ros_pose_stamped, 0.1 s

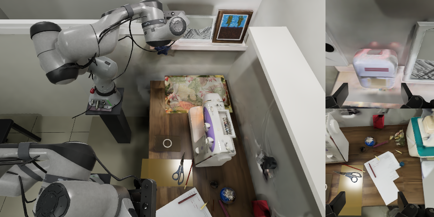R 347 -367 407, 49 1 -87, -2 -100 -2, 88. L 400 489 405, -7 74 -67, 100 6 -4, 88. Camera 376 -380 1064, -1 50 -86, 100 1 0
right_pose: {position: {x: 0.3473, y: -0.3668, z: 0.4069}, orientation: {x: -0.968, y: 0.011, z: -0.252, w: 0.008}}
right_gripper: {position: 0.0880}
left_pose: {position: {x: 0.3997, y: 0.4892, z: 0.4052}, orientation: {x: -0.632, y: -0.662, z: -0.264, w: 0.306}}
left_gripper: {position: 0.0884}

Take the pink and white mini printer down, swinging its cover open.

left_pose: {position: {x: 0.4019, y: 0.4993, z: 0.3942}, orientation: {x: -0.635, y: -0.656, z: -0.276, w: 0.301}}
